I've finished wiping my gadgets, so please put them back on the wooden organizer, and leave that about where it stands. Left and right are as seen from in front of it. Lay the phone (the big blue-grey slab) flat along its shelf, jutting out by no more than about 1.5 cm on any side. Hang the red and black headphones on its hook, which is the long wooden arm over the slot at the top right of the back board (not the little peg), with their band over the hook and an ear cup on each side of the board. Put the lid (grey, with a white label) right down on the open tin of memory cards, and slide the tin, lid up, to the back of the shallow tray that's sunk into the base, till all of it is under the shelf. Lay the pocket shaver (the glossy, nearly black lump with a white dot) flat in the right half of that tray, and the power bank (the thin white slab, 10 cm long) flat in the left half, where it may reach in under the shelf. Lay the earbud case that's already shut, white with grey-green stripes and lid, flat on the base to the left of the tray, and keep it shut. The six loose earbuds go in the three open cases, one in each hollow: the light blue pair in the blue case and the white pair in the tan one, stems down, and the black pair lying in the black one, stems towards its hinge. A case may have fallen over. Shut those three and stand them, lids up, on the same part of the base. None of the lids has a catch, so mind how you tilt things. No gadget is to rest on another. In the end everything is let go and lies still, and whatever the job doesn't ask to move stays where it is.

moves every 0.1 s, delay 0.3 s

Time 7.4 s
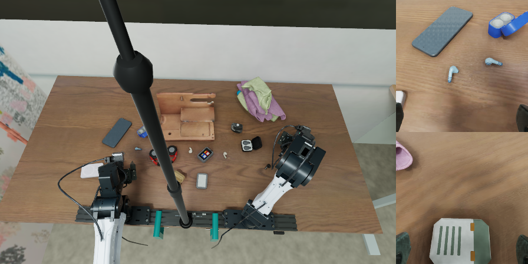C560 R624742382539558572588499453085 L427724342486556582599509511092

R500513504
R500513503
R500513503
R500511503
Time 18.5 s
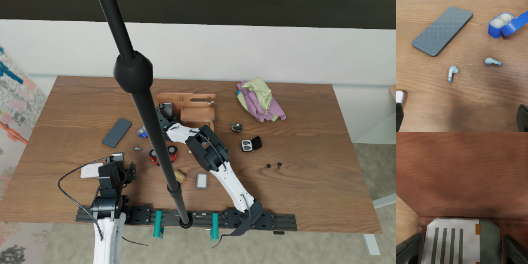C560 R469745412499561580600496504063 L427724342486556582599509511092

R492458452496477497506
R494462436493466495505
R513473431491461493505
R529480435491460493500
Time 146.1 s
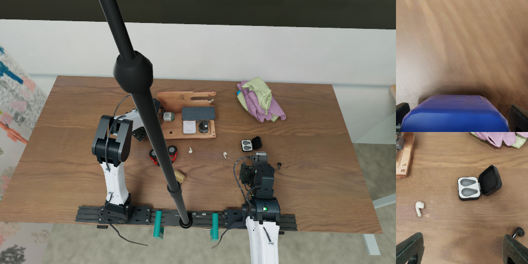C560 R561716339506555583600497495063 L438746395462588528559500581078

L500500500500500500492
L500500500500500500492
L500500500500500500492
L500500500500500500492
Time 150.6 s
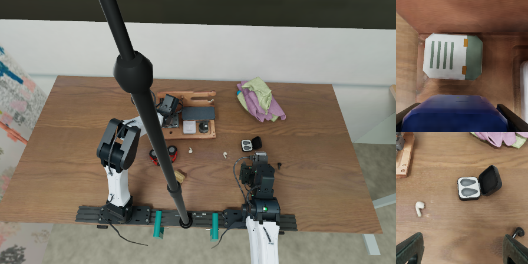C560 R561716339506555583600497495063 L473738403500587549600498503058

L496511507
L494510504
L494509503
L494508502
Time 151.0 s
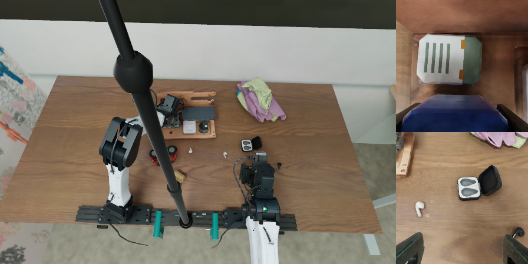C560 R561716339506555583600497495063 L474740404500588548600499503058

L493508502
L493508502
L493508502
L494507501
L496504501
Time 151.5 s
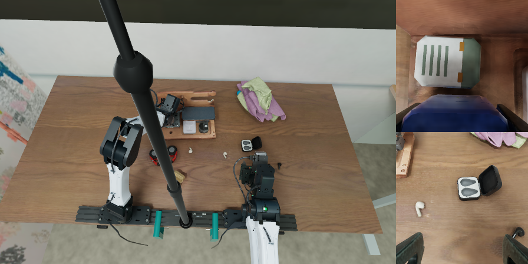C560 R561716339506555583600497495063 L474740405500588548600498503058

hold
hold
hold
L500501500500500500514
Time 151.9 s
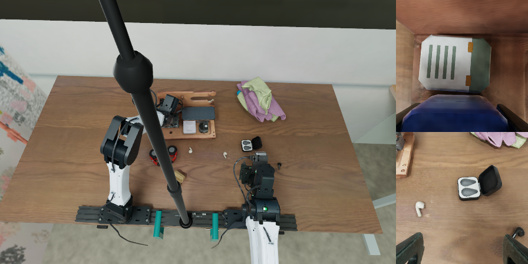C560 R561716339506555583600497495063 L472742405499588547600499504058

L500500500500500500507
hold
hold
hold
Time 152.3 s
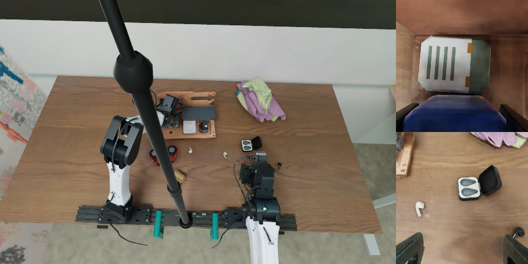C560 R561716339506555583600497495063 L473742405499588547600499504066

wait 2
R506504505487507505500 L507481493501502499500
R512508510475513510500 L515462487502503499500
R522514515467519514495 L514450486503503499507
R529516518468522515495 L514439492507502497507
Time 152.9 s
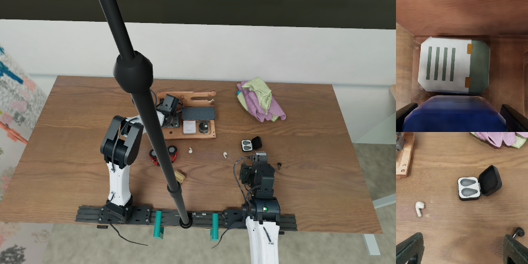C560 R561717339506557582600498494063 L472742405499588547600499504065

R533518518468521516491 L499445475513502498500
R534517518468520516493 L482457453516502500500
R538513520468520515493 L461472430518500503500
R542509521469520513500 L448482425519499505500
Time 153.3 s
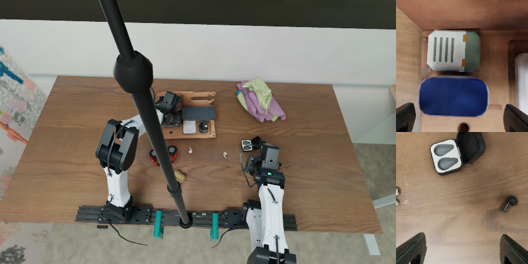C560 R570724342510585551596504473057 L473731401500588547600499502072

R542509525471519513493 L446489423518499506500
R540512528472518512495 L448492423517500506500
R526518515483514508500 L450496425514501505500
R514524499492510503500 L452499426512502504500
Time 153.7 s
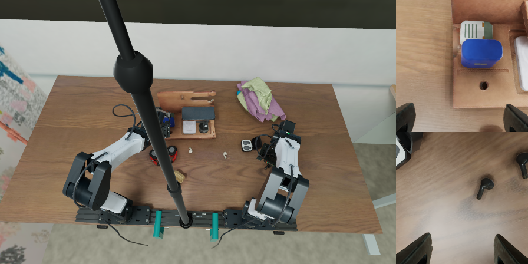C560 R582730346499600508586505450048 L462720381503576565600496500072

R504515491498506501500 L457500431511503504500
R500509491498503501500 L464497438511505503500
R499506493498502501500 L483499464508506502500
R500504495 L502505486503509502500
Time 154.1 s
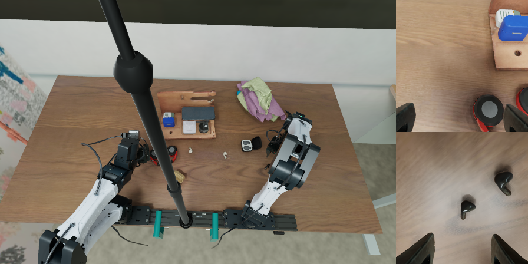C560 R591736351490599490578502438045 L440715353499561579600498503072

R500504494 L512513497498511501500
R499504494498502501500 L509515497497507500500
R499503495 L506514498497504500500
R500502498 L504514497497503500500
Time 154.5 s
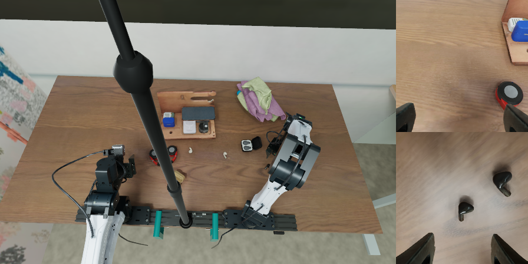C560 R590736350490599490578502438045 L434711345498554584600500502072

R500502498 L502511498
L502506499
L501503500
hold
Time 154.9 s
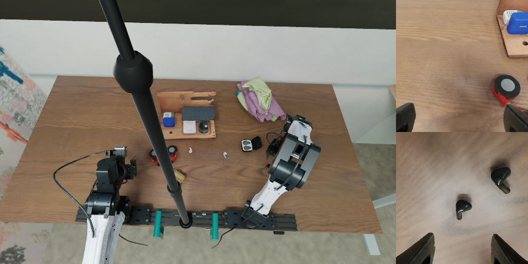C560 R590737349489599489577501436045 L435714344502556583600500498072

hold
hold
hold
R498510500500499500500
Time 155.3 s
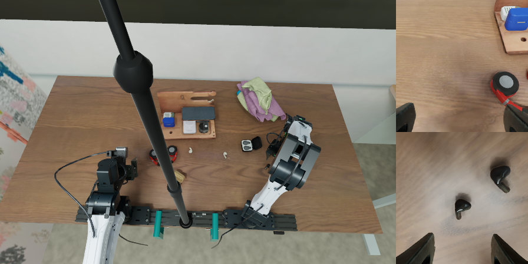C560 R590737349489599488577501436045 L435715344502556583600500497072

R497518500500497500500
R495521498498497501500
R494519497498497501500
R496515499
R497511499
R497509499
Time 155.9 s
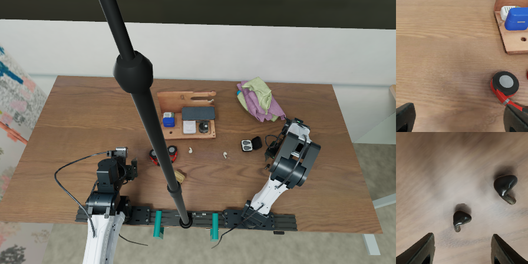C560 R590743348489599488577501436045 L435715344503556583600500497072

R497508499
R497507500
R498507500
R498508500
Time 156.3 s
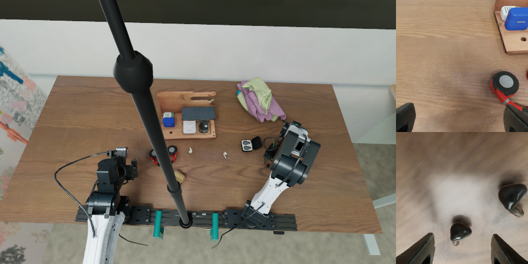C560 R590747348489599488577501436045 L435715344503556583600500497072

R497506499
R497503499
R498500500
R498500501
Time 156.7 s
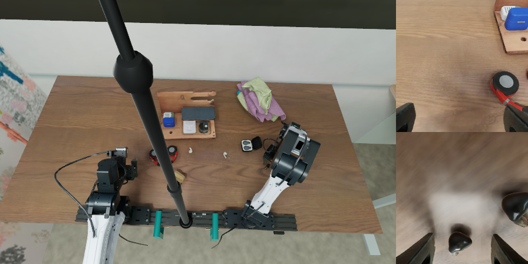C560 R590750348489599488577501436045 L435715344503556583600500497072

R498500501
R498500501
hold
hold
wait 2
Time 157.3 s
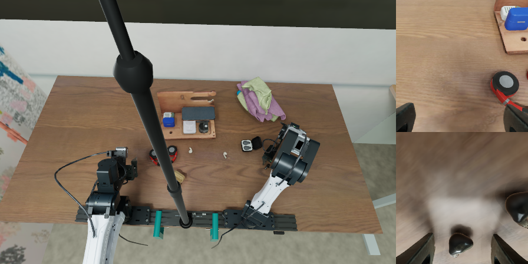C560 R589750348489599488578501437045 L435715344503556583600500497072

hold
R500500500500500500495
R501500500500500500495
R501500500500500500494
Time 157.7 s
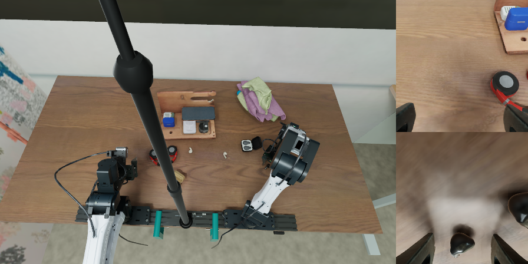C560 R589750348489599488578501438045 L435715344503556583600500497072

R500500500500500500494
R500500500500500500494
R501500500500500500494
R500500500500500500494
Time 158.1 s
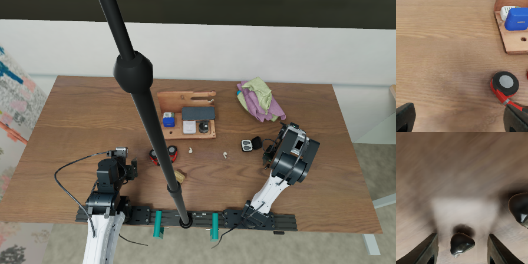C560 R589750348489599488578501438037 L435715344503556583600500497072

R501500500500500500494
R501500500500501500494
R500500500500501500494
R500500501500500500494
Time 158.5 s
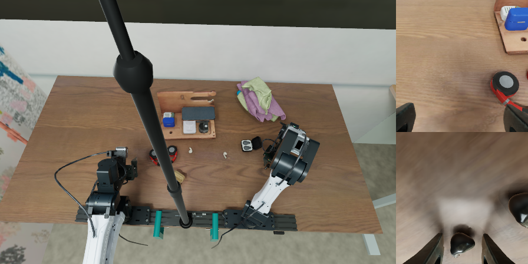C560 R589750348489599488578501438029 L435715344502556583600500497072

R500500500500500500494
R500500500500501500494
R501499501500501500494
R500499501500500500494
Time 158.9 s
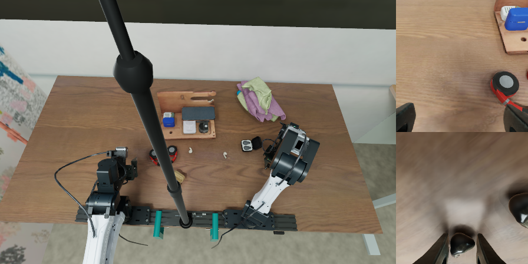C560 R589750348489599488579501438019 L435715344502556583600500497072

R500499501500500500495
R500499501500500500495
R504481507503500498507
R507462513507500497500
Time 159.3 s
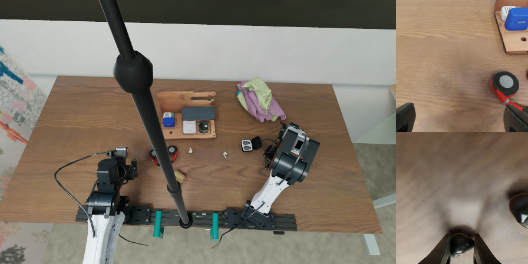C560 R589750348489599488579501438017 L435715344502556583600500497072

R498451518508485495500
R489445522510470493500
R481453523509456493500
R479463522507450493500
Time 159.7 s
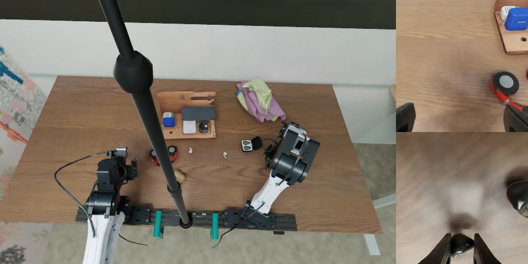C560 R589746347488598486579501439017 L435715344502556583600500497072

R481470522506447493500
R482472522506446492500
R484472525507445492500
R485472527507445492500
